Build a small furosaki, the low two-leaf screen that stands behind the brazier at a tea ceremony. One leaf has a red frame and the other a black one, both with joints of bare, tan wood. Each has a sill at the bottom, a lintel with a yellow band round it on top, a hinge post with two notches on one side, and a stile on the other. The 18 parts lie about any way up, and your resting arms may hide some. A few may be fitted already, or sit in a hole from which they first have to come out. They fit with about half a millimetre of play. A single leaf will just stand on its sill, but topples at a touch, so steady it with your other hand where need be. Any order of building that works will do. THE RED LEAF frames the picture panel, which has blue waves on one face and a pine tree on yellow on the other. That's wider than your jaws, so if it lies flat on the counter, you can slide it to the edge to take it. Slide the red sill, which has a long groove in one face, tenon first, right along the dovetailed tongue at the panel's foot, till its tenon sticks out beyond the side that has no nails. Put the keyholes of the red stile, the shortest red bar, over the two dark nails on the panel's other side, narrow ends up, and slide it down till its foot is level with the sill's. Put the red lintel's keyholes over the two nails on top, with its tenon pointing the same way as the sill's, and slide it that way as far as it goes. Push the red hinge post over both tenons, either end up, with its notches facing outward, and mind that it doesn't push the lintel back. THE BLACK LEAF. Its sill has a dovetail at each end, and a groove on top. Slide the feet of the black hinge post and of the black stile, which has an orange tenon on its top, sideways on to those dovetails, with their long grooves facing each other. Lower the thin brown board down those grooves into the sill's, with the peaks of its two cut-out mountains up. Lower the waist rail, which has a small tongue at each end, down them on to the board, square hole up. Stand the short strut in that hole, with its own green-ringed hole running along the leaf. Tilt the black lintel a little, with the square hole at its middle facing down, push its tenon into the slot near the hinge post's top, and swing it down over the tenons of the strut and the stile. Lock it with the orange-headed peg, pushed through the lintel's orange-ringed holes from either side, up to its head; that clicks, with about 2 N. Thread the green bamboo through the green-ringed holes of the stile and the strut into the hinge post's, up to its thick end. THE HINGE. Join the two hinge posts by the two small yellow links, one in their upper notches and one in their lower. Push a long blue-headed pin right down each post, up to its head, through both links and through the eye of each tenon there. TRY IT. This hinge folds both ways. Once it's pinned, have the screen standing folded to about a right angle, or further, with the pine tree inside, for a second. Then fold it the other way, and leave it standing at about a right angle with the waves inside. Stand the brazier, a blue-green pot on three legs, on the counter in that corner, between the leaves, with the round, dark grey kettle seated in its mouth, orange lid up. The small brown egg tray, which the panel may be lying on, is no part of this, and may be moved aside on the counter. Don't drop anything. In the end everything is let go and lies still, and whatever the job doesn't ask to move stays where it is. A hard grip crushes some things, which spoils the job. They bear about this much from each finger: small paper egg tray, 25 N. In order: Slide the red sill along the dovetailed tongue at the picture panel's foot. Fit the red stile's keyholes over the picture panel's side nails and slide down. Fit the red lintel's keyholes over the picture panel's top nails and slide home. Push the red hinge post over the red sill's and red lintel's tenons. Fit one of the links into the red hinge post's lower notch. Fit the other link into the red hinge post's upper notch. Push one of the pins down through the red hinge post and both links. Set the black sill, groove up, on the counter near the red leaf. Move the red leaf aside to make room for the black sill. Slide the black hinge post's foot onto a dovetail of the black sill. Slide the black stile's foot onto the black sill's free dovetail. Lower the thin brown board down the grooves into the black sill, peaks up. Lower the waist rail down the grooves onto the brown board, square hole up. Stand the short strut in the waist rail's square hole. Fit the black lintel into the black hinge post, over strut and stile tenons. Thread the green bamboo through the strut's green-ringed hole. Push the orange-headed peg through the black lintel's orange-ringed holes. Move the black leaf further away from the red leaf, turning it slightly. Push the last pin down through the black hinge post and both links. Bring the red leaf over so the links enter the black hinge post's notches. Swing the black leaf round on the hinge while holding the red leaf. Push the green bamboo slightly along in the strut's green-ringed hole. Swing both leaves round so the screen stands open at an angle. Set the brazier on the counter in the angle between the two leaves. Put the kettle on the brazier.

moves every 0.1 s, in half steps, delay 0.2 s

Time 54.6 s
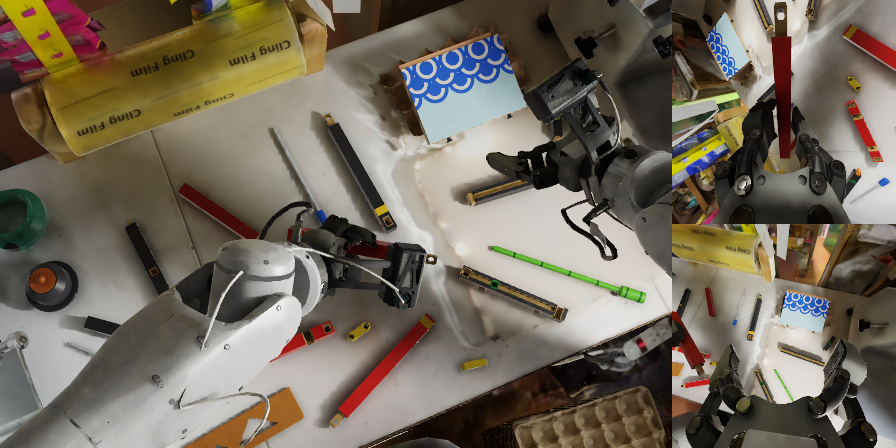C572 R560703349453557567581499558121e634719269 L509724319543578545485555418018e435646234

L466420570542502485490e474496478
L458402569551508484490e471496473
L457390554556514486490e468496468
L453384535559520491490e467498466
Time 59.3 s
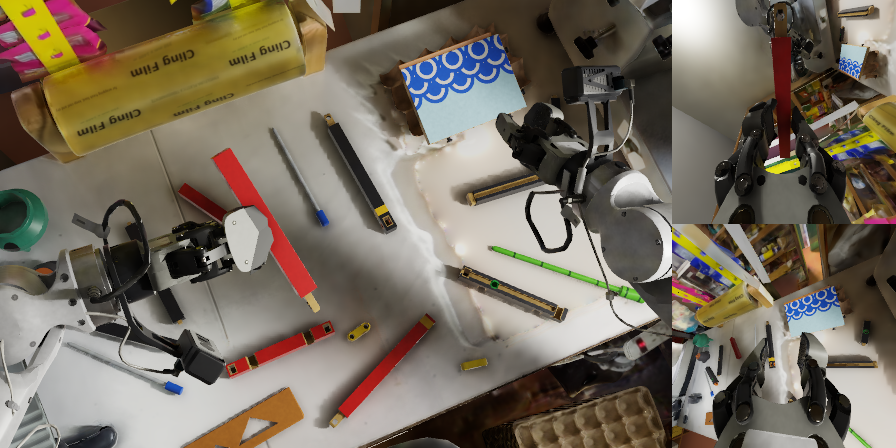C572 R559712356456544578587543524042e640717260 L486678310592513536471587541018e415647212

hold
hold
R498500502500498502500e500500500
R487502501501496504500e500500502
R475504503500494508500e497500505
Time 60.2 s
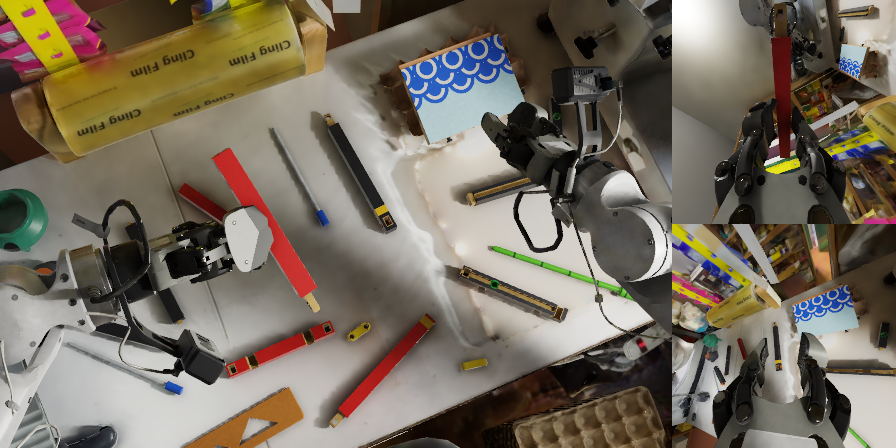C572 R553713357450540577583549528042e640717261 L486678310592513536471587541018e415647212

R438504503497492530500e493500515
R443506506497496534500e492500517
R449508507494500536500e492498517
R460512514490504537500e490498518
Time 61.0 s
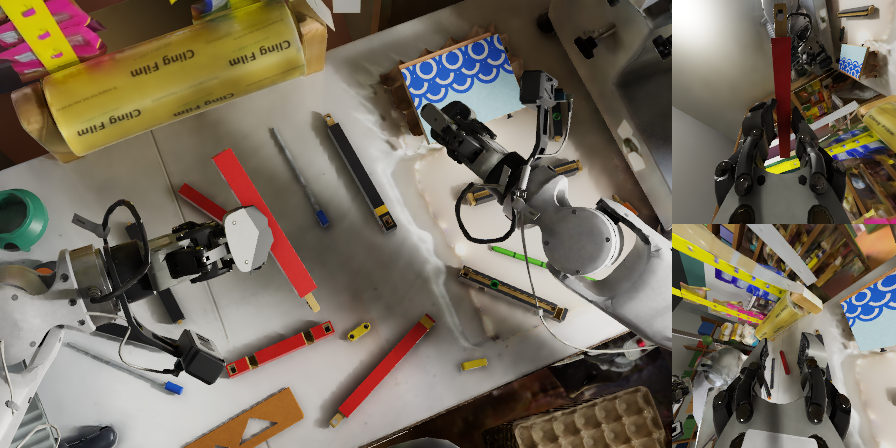C572 R534715361437516576549584524042e637717267 L486678310592513536471587541018e415647212

R527560535477532528500e492494517
R538570531476534523500e493494515
R549578527475536519500e493492513
R557582521474536515500e495492513
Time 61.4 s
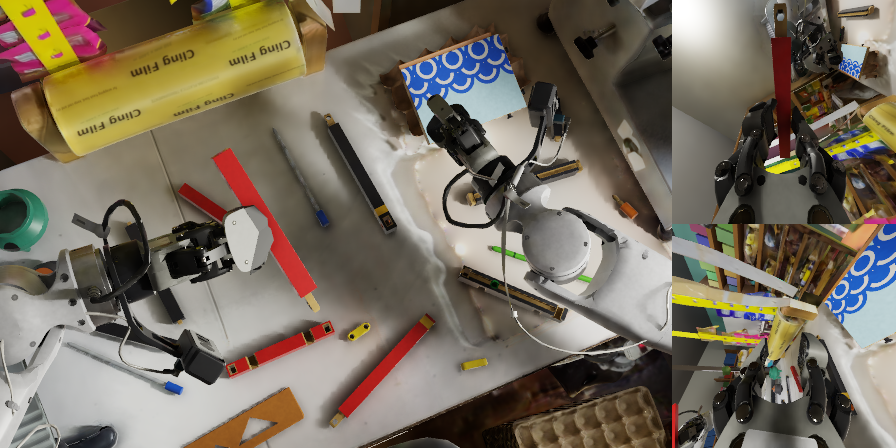C572 R538725367450515586531595502042e635716270 L486678310592513536471587541018e415647212

R561580513476536509500e495492511
R560576507478534505500e496494509
R555568502483530504500e496494507
R547556500485524503500e497496505
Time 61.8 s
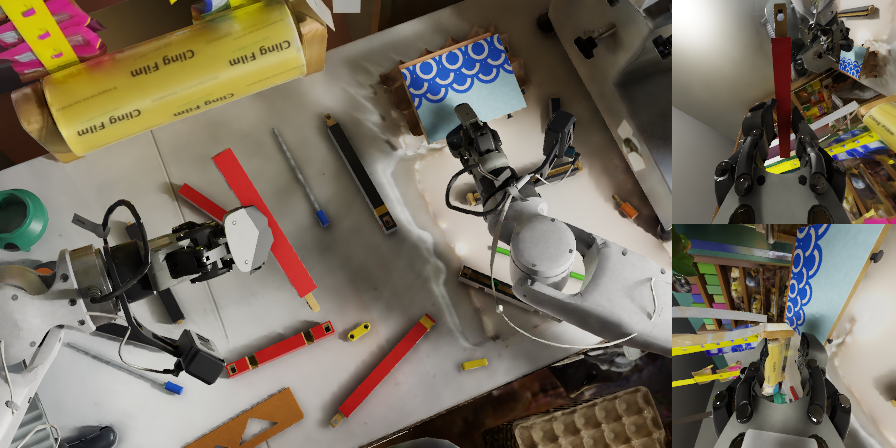C572 R550742371473527592519596478042e634715272 L486678310592513536471587541018e415647212

R533542497487518501500e499496504
R521522498494510501500e499498504
R506508499e500498500
hold
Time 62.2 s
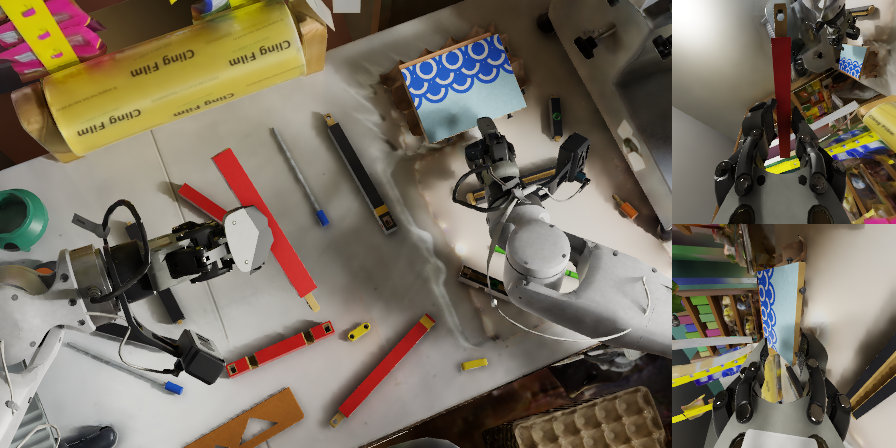C572 R558752371487536592513593466042e634714273 L486678310592513536471587541018e415647212

hold
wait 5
R498510518
R497518534
R494520536
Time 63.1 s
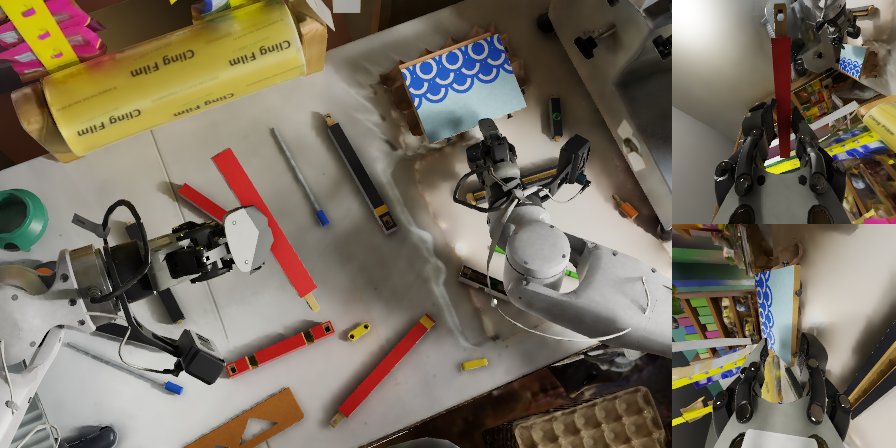C572 R559753371488536592512593465042e633714273 L486678310592513536471587541018e415647212

R491516531
R492512527
R493510523
R493508521
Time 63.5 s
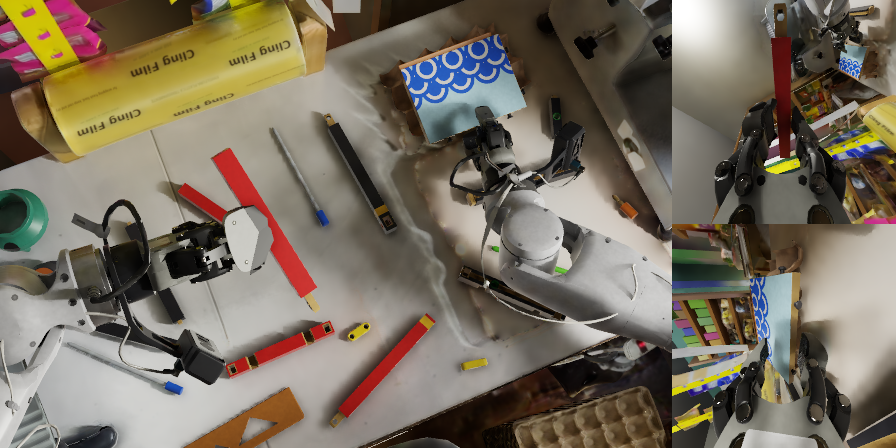C572 R559756378488536592512593465042e630717276 L486678310592513536471587541018e415647212

R493508521
R495502513500502500494
R495498503500502500494
R496492499502500500490
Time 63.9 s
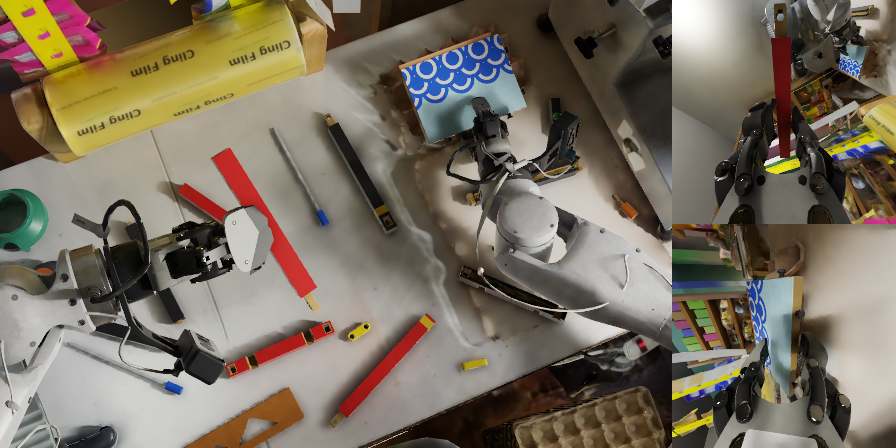C572 R558758382488536592512593465041e628719277 L486678310592513536471587541018e415647212

R497488497503498503493
R498484498507500504489
R501482496509500504493
R501482496507500504492
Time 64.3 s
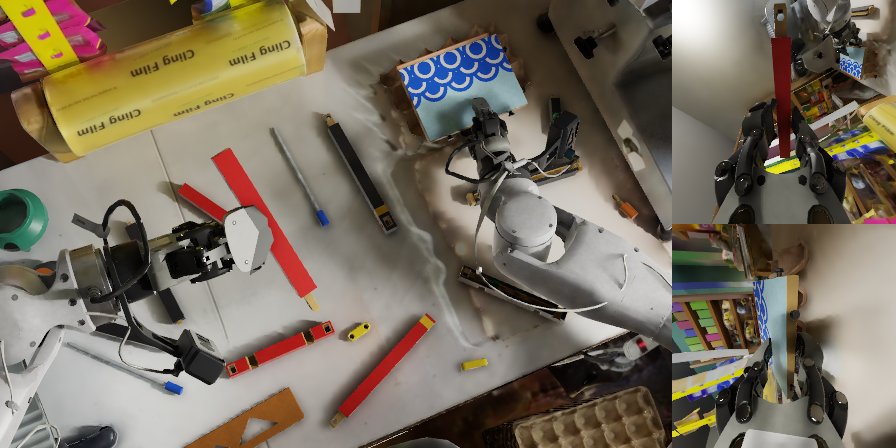C572 R558756382488534593511594467030e628719278 L486678310592513536471587541018e415647212

R501480496508500502500
R498476498510500502494
R498476498509500504500
R500478498507500504500
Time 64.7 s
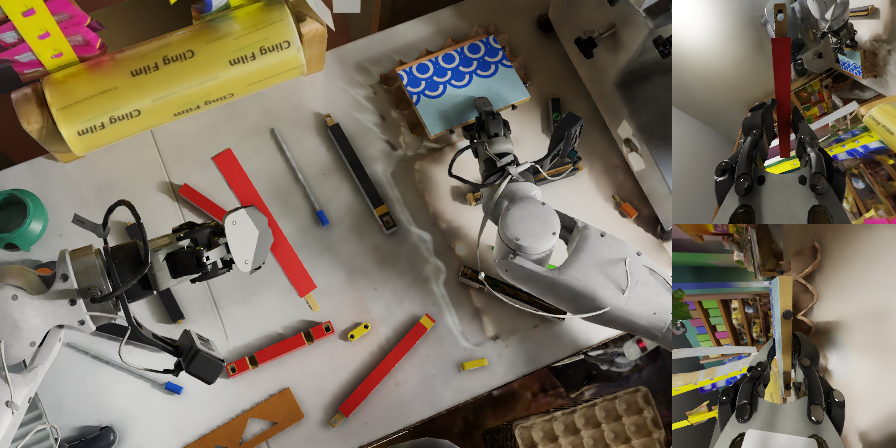C572 R558752382488528595509596473020e629718277 L486678310592513536471587541018e415647212

R500480498507500504500
R500486500506500501482
R500496500502500500482
R500500498500500500487
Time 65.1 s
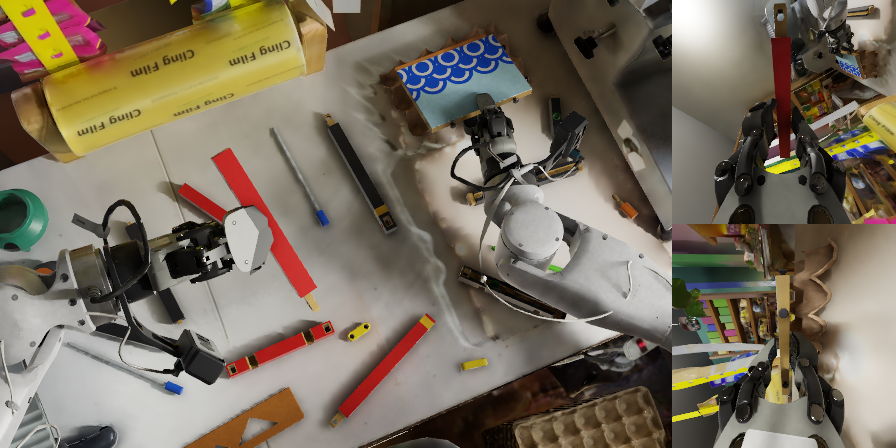C572 R558749382487523597506597478015e629718276 L486678310592513536471587541018e415647212

R500498498500500500487
R500498500500500500487
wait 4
R499482494
R502464490
R504448491
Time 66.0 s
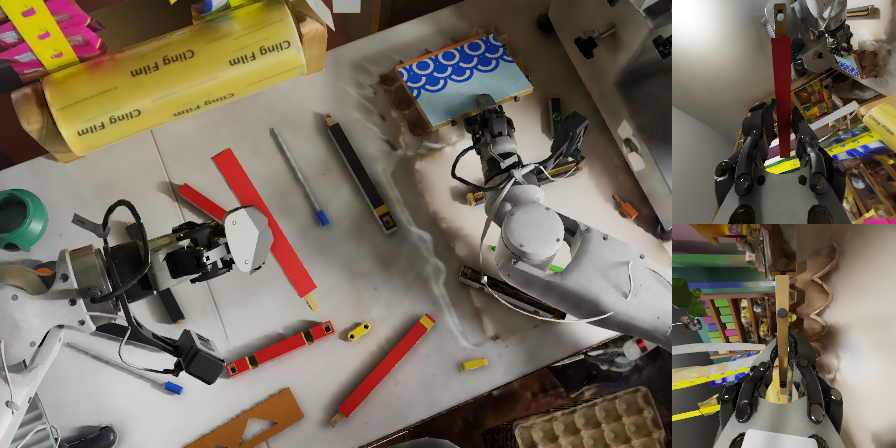C572 R558748381487523597507597478013e630718276 L486678310592513536471587541018e415647212

R506446493
R501466496
R500486498
hold
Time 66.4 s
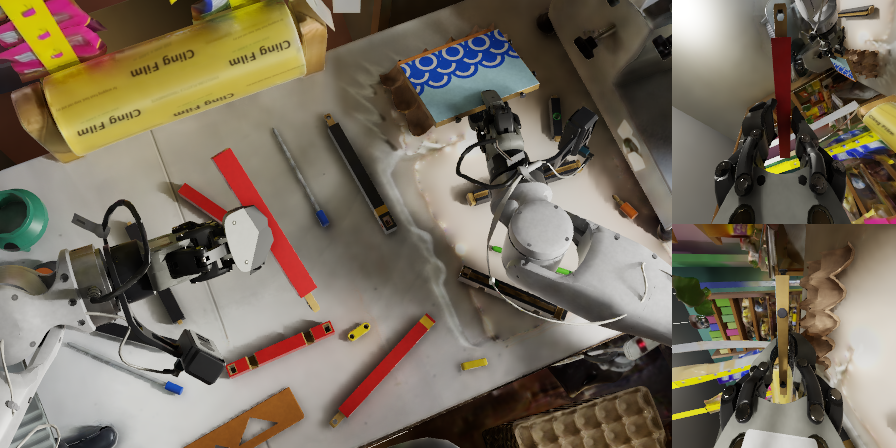C572 R558740379487523597507597478013e632715275 L486678310592513536471587541018e415647212

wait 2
R494478482506486501490
R487456464512472503490
R493448457512468501490
R495448458513466499490
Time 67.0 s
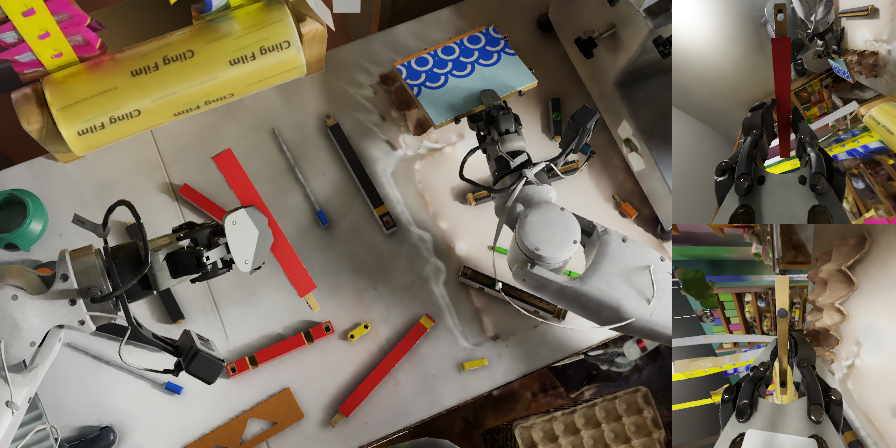C572 R556736377479519596507598482013e634712273 L486678310592513536471587541018e415647212

R493448457515466499490
R495450458515468499490
R493452457513468499490
R493452457513468499490
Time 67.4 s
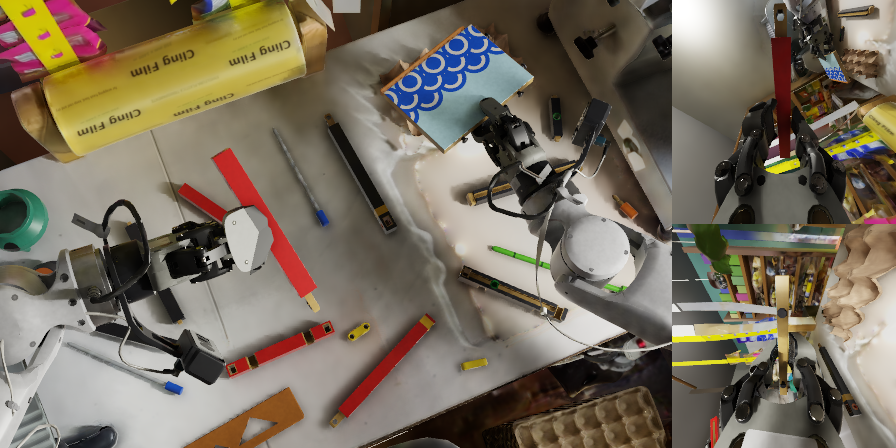C572 R553725368455510589509599493013e642701265 L486678310592513536471587541018e415647212

R490454453514468501490
R488458450514468501490
R487470446513466499490
R488474444513468499490
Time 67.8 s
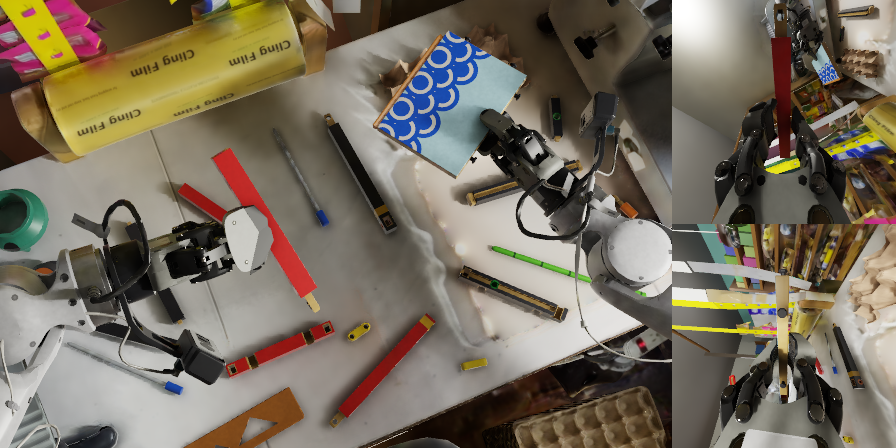C572 R550715358435501576508600505013e645692258 L486678310592513536471587541018e415647212

R488478444512468501490
R486478442512466501490
R486478444512468501490
R485476446512468501490
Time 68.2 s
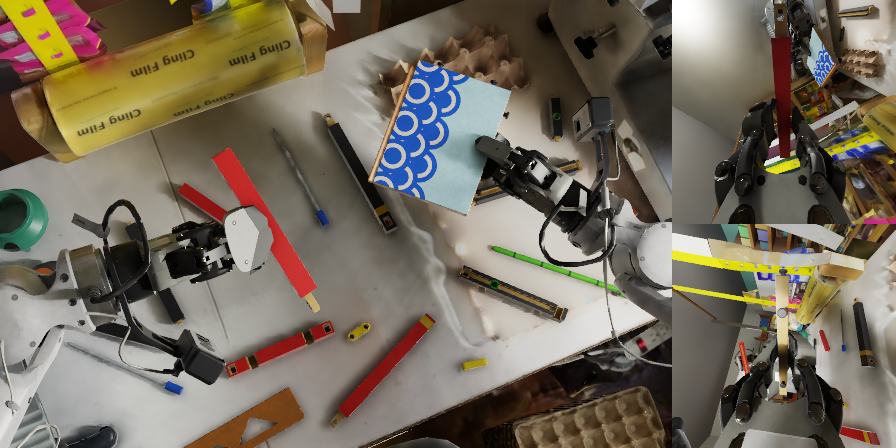C572 R546710345417494556504599516013e647687254 L486678310592513536471587541018e415647212

R484476443512468501490
R486472444514468501490
R484472443514466501490
R484472443514466503490
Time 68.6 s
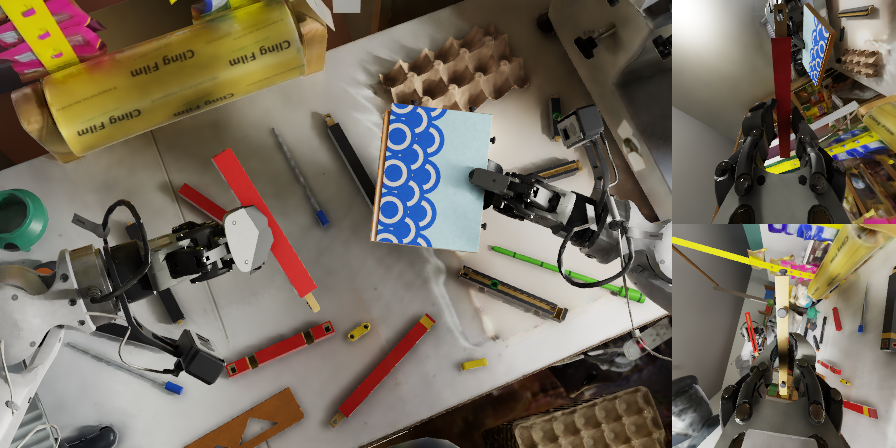C572 R543705332406490533499597525013e647686253 L486678310592513536471587541018e415647212

R482474443514466503490
R482476441514466503490
R481482438514466503490
R479488438514466503490
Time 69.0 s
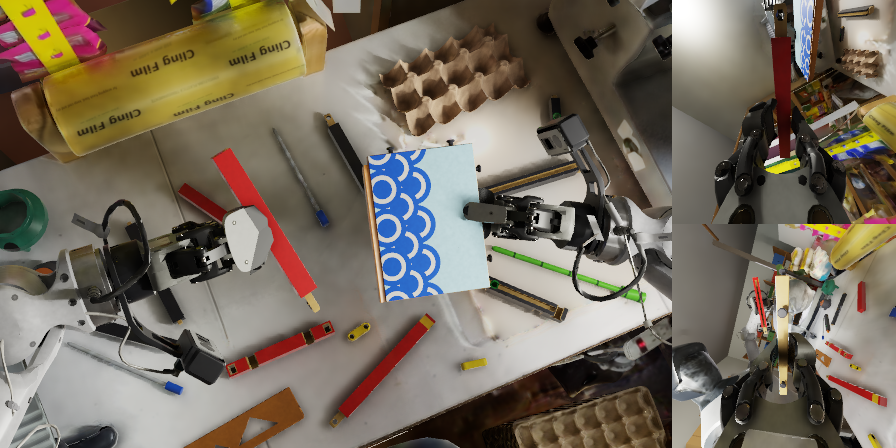C572 R539701320401487507491594533013e647688255 L486678310592513536471587541018e415647212

R480492442512470503490
R484494451510474502490
R488496461510478502490
R492496480506488501490
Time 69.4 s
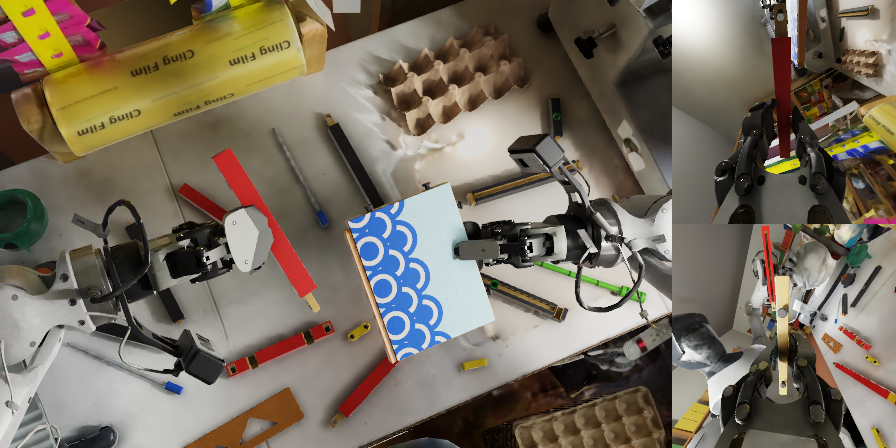C572 R535699307402487483481591538013e645692258 L486678310592513536471587541018e415647212

R493496484504490501490
R494498480504488501490
R494498480504490501490
R495498485504492501490
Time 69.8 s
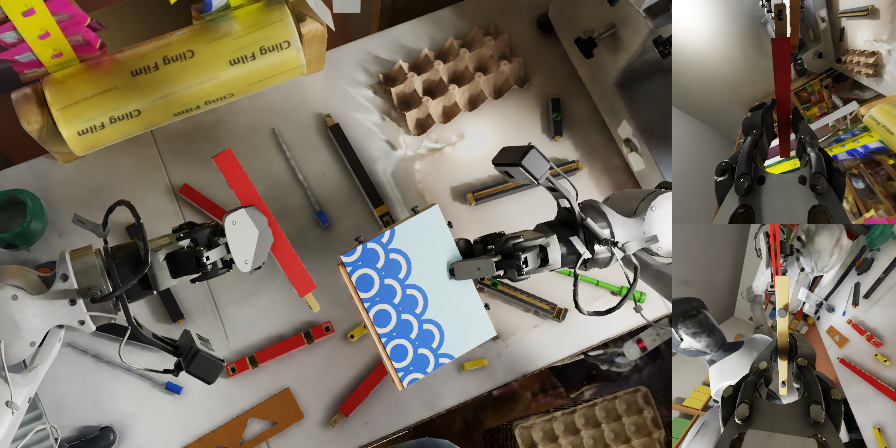C572 R534699302405487473477589539013e644695261 L486678310592513536471587541018e415647212

R495498485504492501490
R495498487504492501490
R495498487504492501490
R496498489502494500490
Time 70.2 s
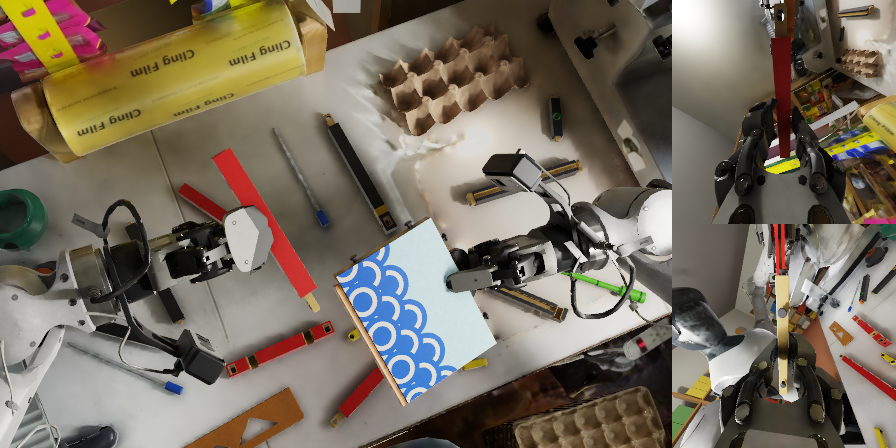C572 R533699299406488467474588540013e644696262 L486678310592513536471587541018e415647212

R498498491
R499498496
hold
hold
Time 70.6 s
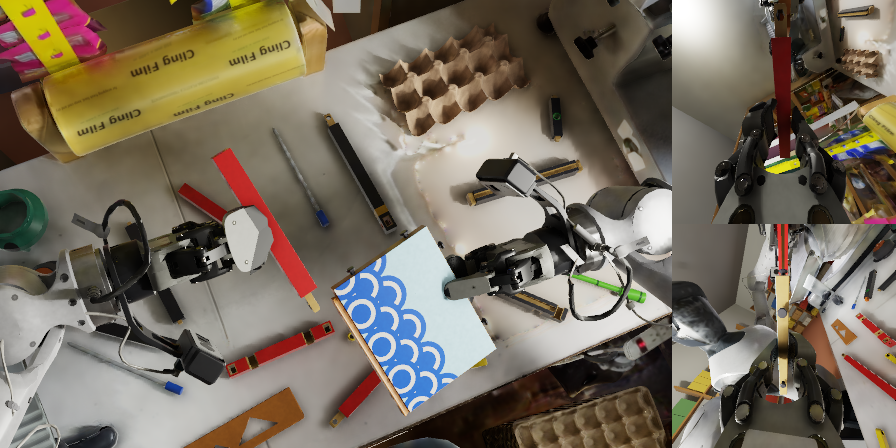C572 R532699297408488464473588540013e643697263 L486678310592513536471587541018e415647212

hold
R491494502502498502490
R482488506502496502490
R482488506
R487490505
R489492506
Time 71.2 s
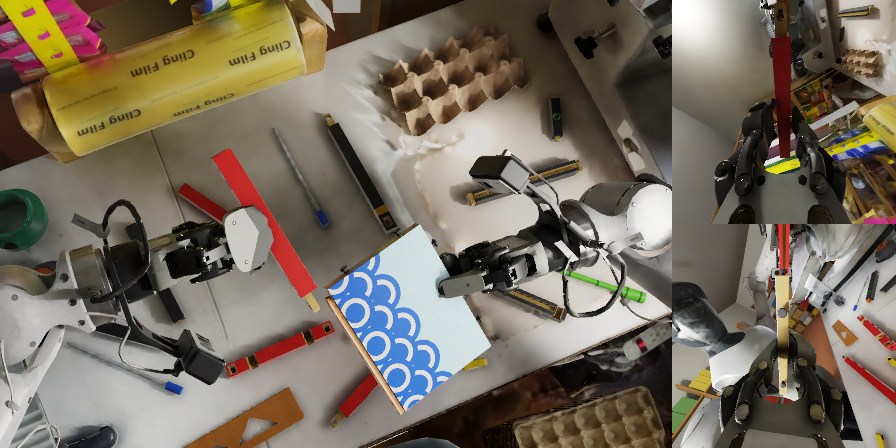C572 R530698298408487462472587540013e642699265 L486678310592513536471587541018e415647212

R490490508
R493494505
R498498502
hold
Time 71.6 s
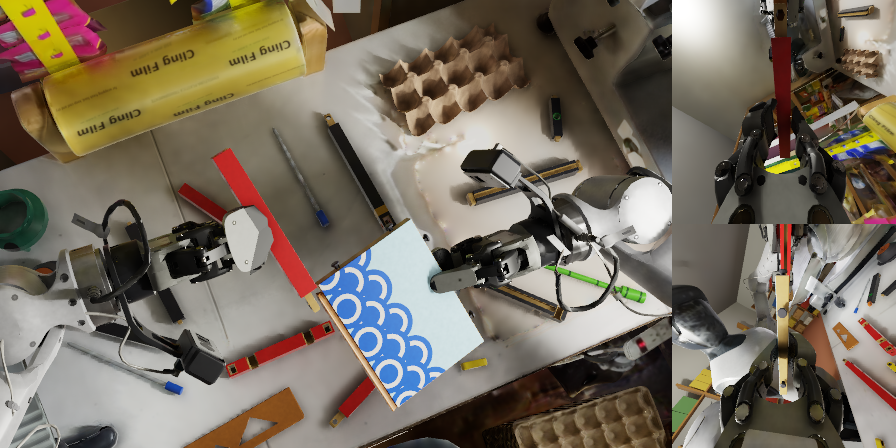C572 R528696298408487462471587540013e641701267 L486678310592513536471587541018e415647212

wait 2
R497498503498498502490
R494496507
R492494507
R494494507
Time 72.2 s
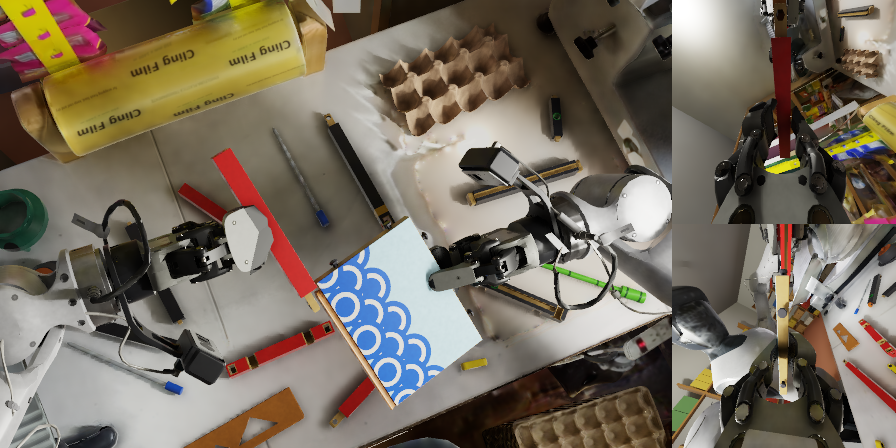C572 R528696299409487462471587539013e640702268 L486678310592513536471587541018e415647212

R494494507
R494494507
R494494507
R494494509
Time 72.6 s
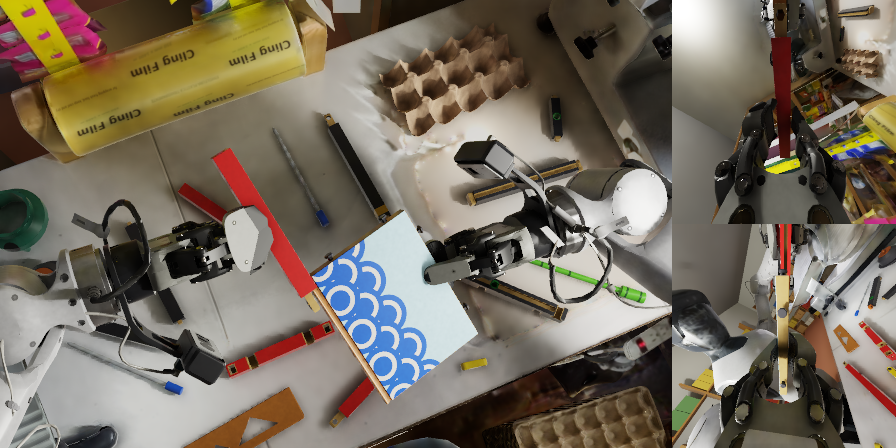C572 R526695300409486462471587539013e639703269 L486678310592513536471587541018e415647212

R494492509
R494492507
R497496503
hold
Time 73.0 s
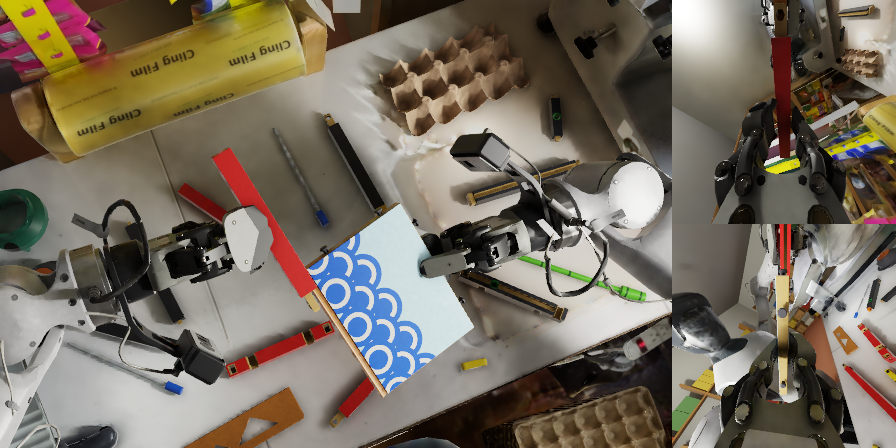C572 R525694302409486462471587539013e638704271 L486678310592513536471587541018e415647212

hold
hold
R494492509
R488488516
R486484519
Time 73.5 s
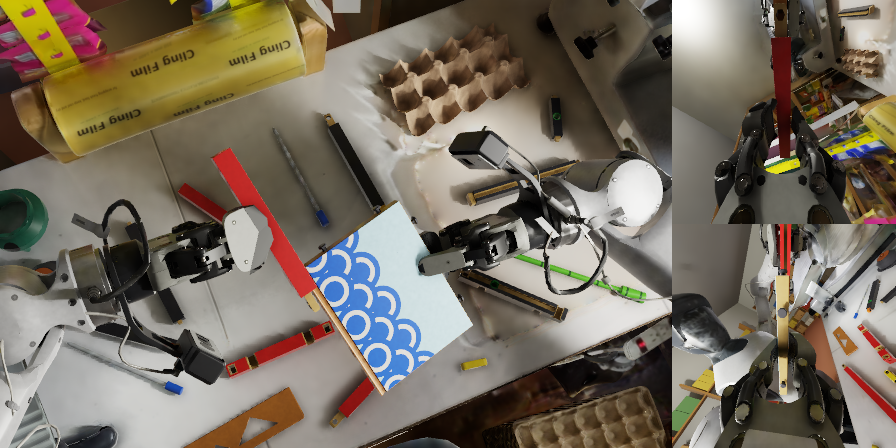C572 R525693303409486461471587539013e637705272 L486678310592513536471587541018e415647212

R485484521
R485482523 L505502497
R482480525 L508504493
R482478525 L512506490
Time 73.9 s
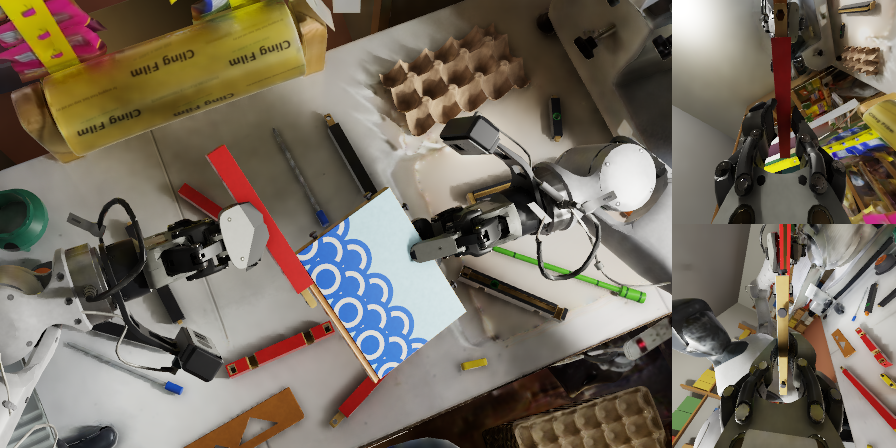C572 R522692306409487461471587539013e634707275 L485677311592513538471586541018e415647212

R480476524 L517508487499508504490
R480474524 L520512484497508503490
R478474524 L525514481497510503490
R479474522 L529518478497512505490
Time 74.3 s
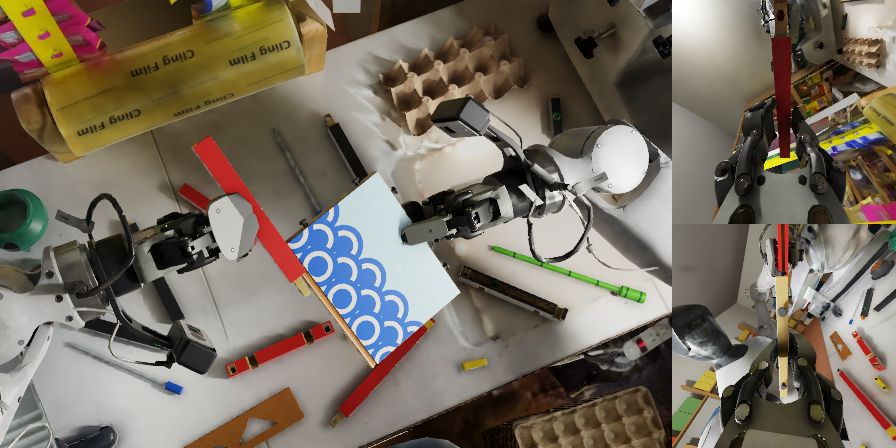C572 R520690310409488461472588539013e630709279 L482675313591511541471586541018e414647211

R478474518 L532520476497512505490
R479474514 L534522475495512505490
R480478506 L537524473495512505490
R477480503 L537524473495514505490
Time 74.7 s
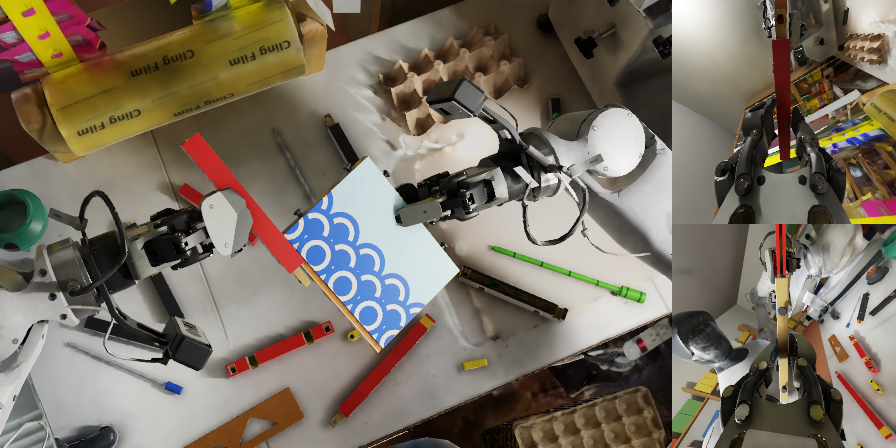C572 R519688315408488461472588539013e627710282 L481674314590510542471586542019e414647211

R477480501 L537526473495514505490
R475478503 L539526474495514505490
R475478503 L539526474495512505490
R474480498 L539526474495512505490
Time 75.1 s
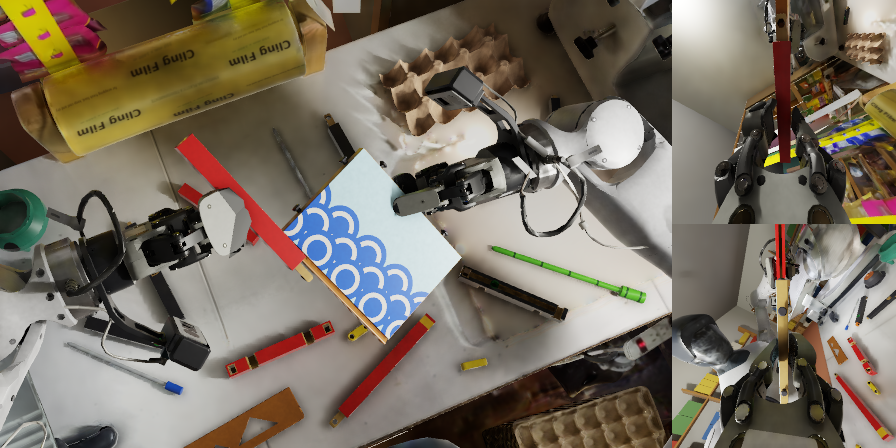C572 R518686317408488462473588539013e626710283 L481674314590510542471586542019e414647211

R477484491 L541526474495512505490
R480486487 L542528475494512507490
R480488487 L542528475494512507490
R480488487 L542528476495512505490
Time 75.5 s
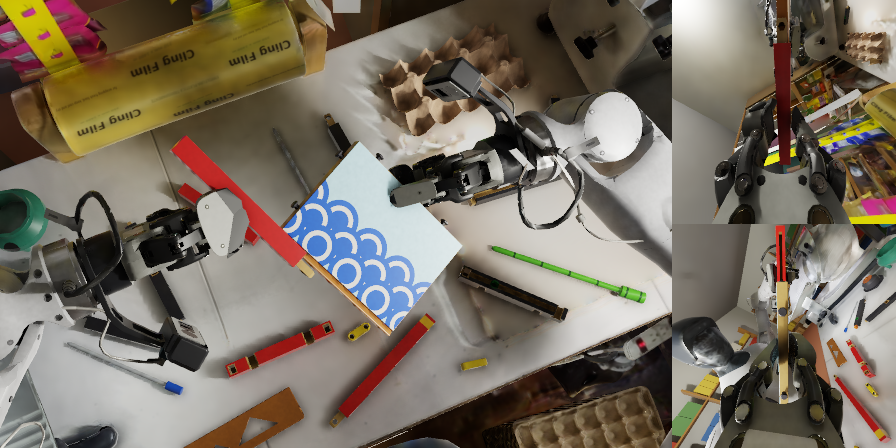C572 R517685319408488463473588539013e624710284 L480674314590510542471586542019e414647210

R482488488 L542528476495512505490
R482488488 L542528476495512505490
R484488488 L542528476495512505490
R484490488 L542528476495512505490
R484490488 L542528476493512505490
R484490488 L542528476493512505490
R486490489 L542528476495512505490
R486488489 L542528476495512505490
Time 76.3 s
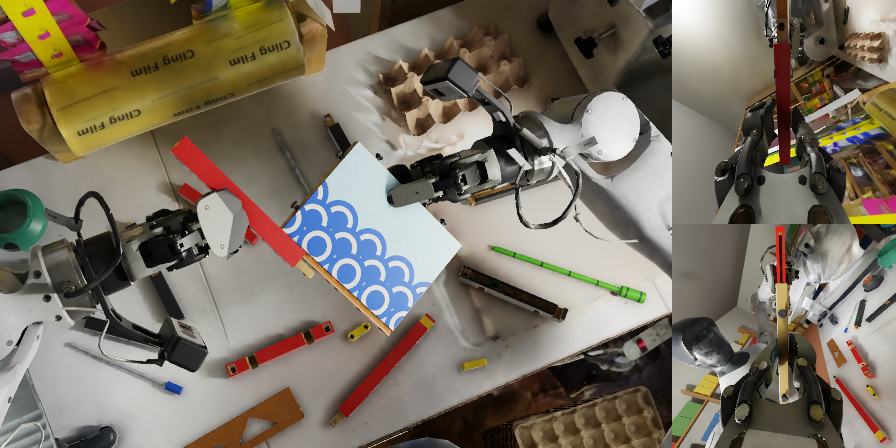C572 R517685319408488463472588539013e624710285 L480674314590510542471586542019e414647210

R486488489 L542528476495512505490
R486490489 L542528476495512505490
R486490489 L542528476495512505490
R486490489 L542526476495512505490
R486490489 L542526478495512505490
R486490489 L542526478495512505490
R486490489 L542526478495512505490
R486490489 L542526478495512505490
R486490489 L542526478495512505490
R486490489 L542526476495512505490
R488490489 L537524480495510505490
R490492490 L533520481495510503490
R490492490 L531518482495510503490
R490492490 L528518484495510503490
R492494492 L526516485497508503490
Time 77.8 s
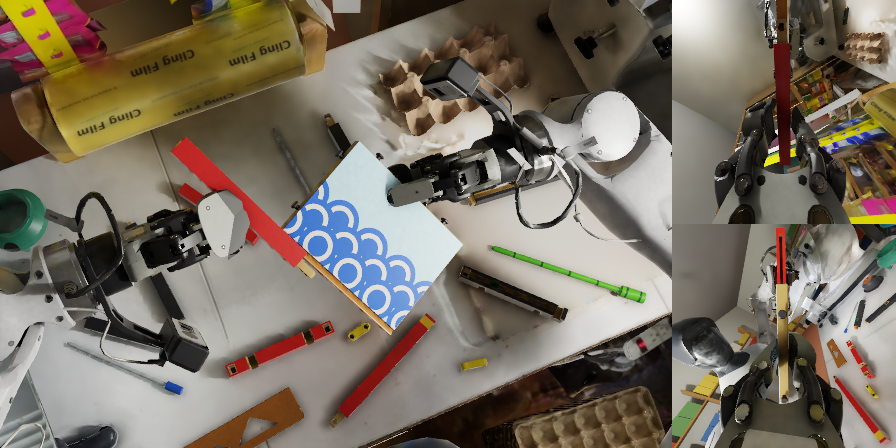C572 R516685319408488463472588539013e624710285 L480674314590510542471586542018e414647210

R492494492 L523514487497508503490
R493494492 L521512488497506503490
R493496492500498502490 L517510489497506503490
R495496493 L517510489497506503490e495508503
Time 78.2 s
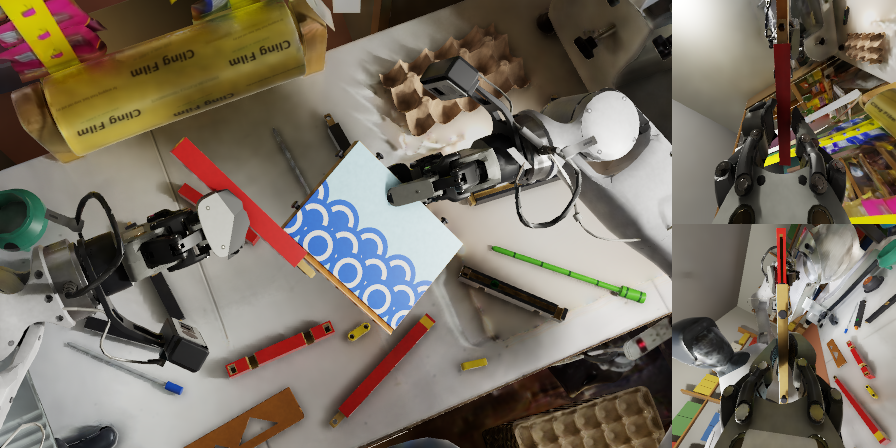C572 R516685319408487462472588539013e624710285 L480674314590510542471586542018e414647210

R495496495 L514508491500504502490e494508501
R497498495 L510506492
R497498495500500500490 L507506495
R497500497 L505504497
R498500498 L504502499500502500490
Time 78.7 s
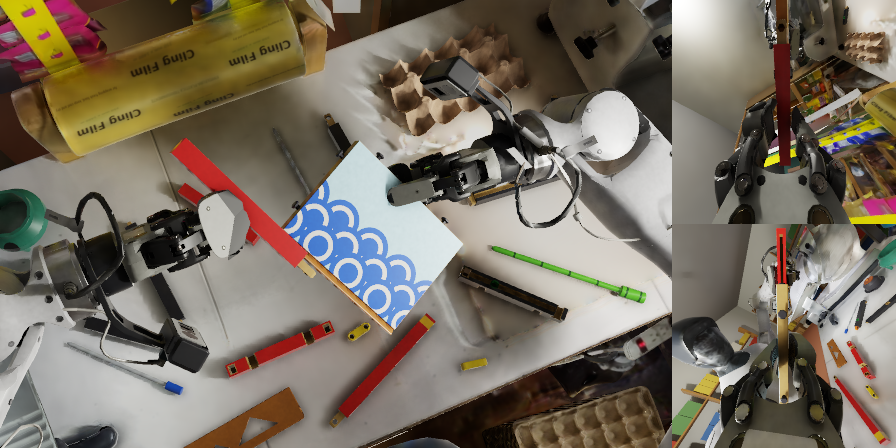C572 R517685319408487462472588539013e624710285 L480674314590511542470585543018e413648210

L504502499
L504502499
L505502497
L504502499
L504502499
L504502499
L504502499
L504502499
L504502499
L504502499
L504502499
L504502499
L504502499
R504500501 L504502499
R508500502500500498490 L504502499
R503498503 L504502499
R499496506
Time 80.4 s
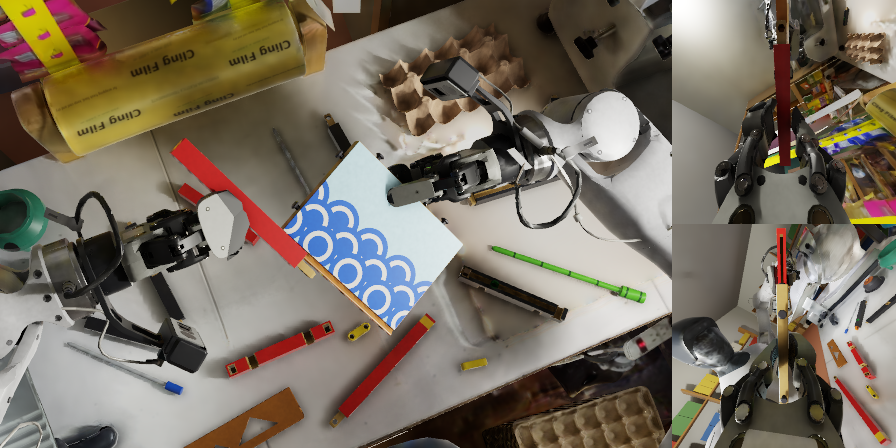C572 R517685319408487462472588539013e624710285 L480674313591511541471585543018e413648210

R494494507
R492494508
R492494508 L503504497
R490494508 L505504495
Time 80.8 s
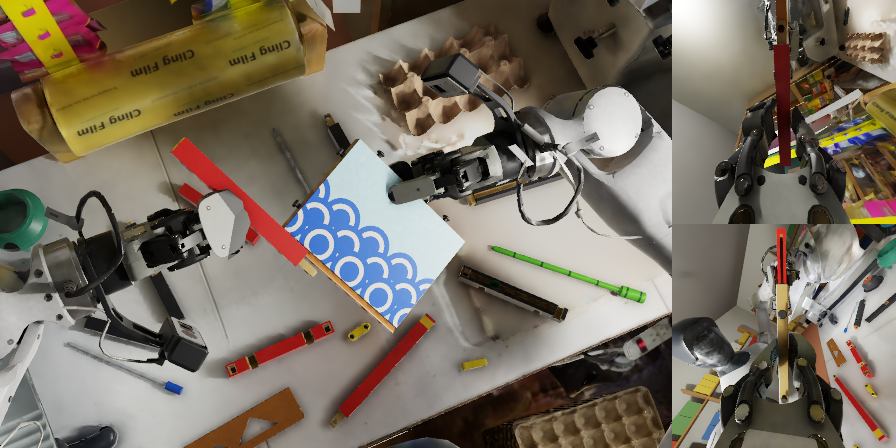C572 R517684320408488462473588540013e623710285 L480674314590510541471585543018e413648210

R493494505 L505504495
R495496503 L508506493
R496498501 L508506493
R496498501 L508506493
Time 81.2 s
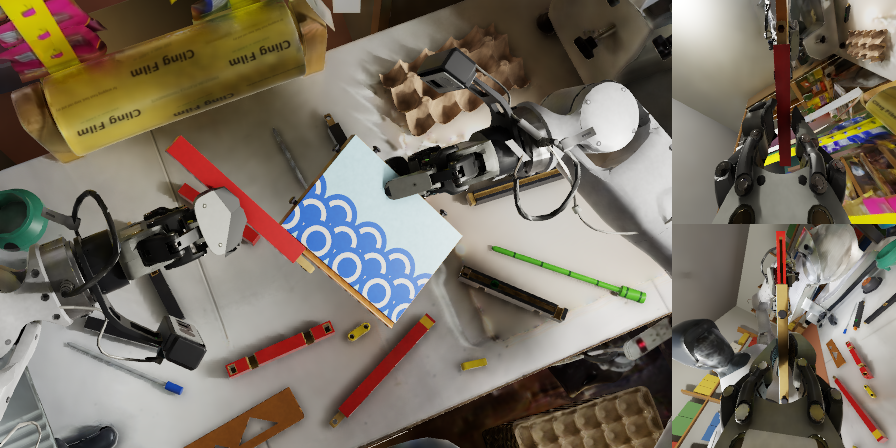C572 R516684321408489462473588540013e622710286 L480673314590510542471585543018e413649210

R496498501 L510506494
R496498501 L510506494
R496498501 L508506493
R496498501 L508506493
R496496501 L510506494
R496496501 L510506494
R496498499 L510506494
R496498499 L510506494
R496498499 L510506494
L510506494
R498498498500504502490 L510506494
R498500498 L510506494
R499500496498504502490 L510506494
L508506493
R501502496500502502490 L507504495
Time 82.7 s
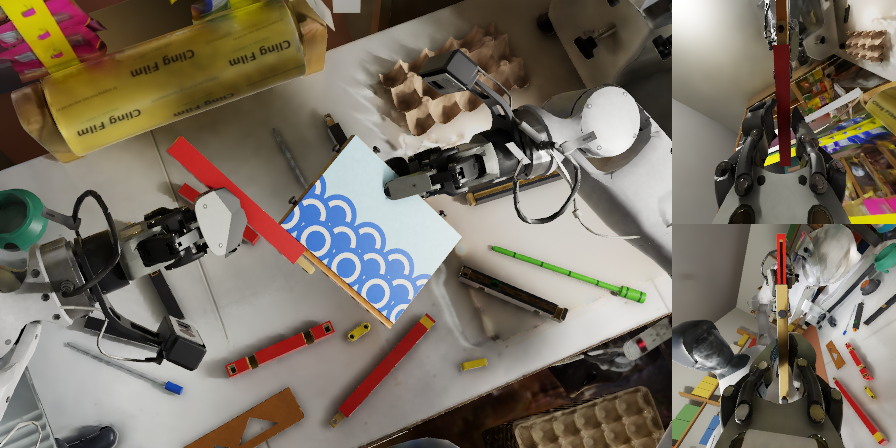C572 R516684320407488464473588540013e623710285 L480674314590510542471585543018e413649210

L505502497
L505502497
L505502497
L505502497
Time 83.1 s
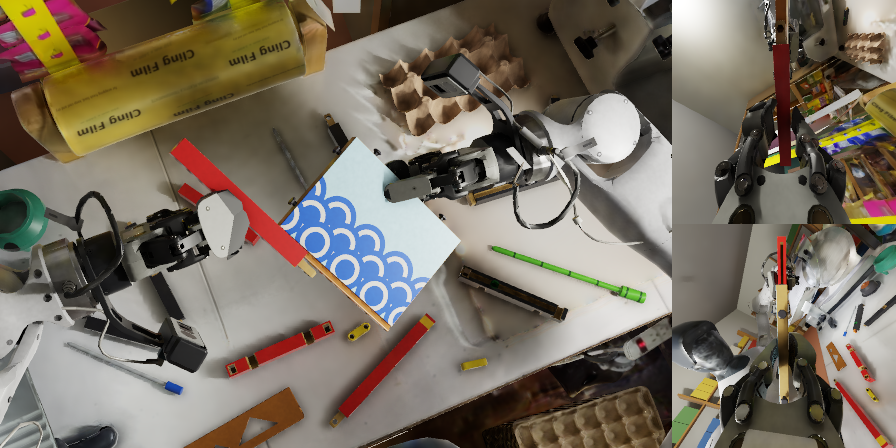C572 R516684320407487465473588540013e624710284 L480674314591510541471585543018e413648210

L502502498
L502500498
L503500497
L503500497
L502500498
hold
L503500497
L502500498
L502500498
R497496503 L502500498
R493494505 L502500498
R490492506 L503502497
R490492506 L505502497
R489492506500502502490 L507504495
R489492506 L508504493
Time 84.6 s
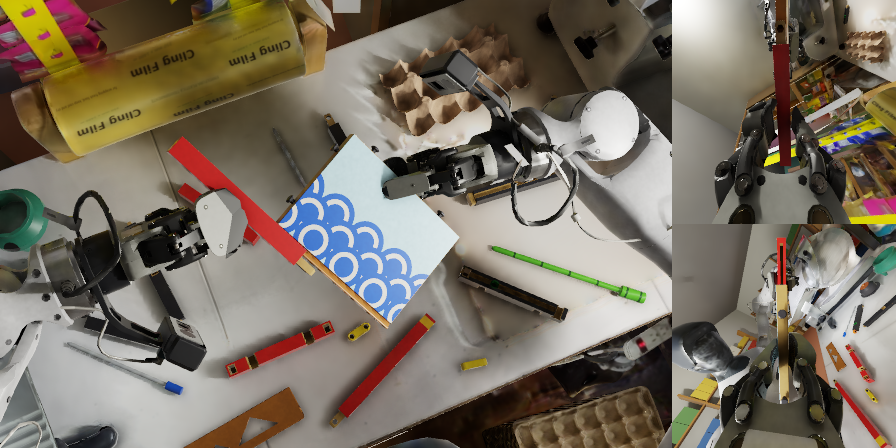C572 R515683321407487465473588540013e624710285 L480674314590510542471585543018e413649210

R489492504 L510506492
R492494500 L510506492
R494496499 L512506492
R494496499 L512506492
